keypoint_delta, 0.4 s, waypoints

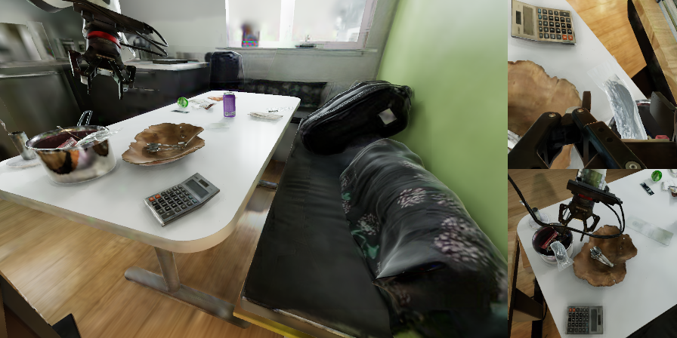R -368 102 540, 23 69 -69, -80 -27 -54, 60. Camera 314, 1 50 86, 100 -3 0

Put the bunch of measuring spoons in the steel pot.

R577503512445551576504542539
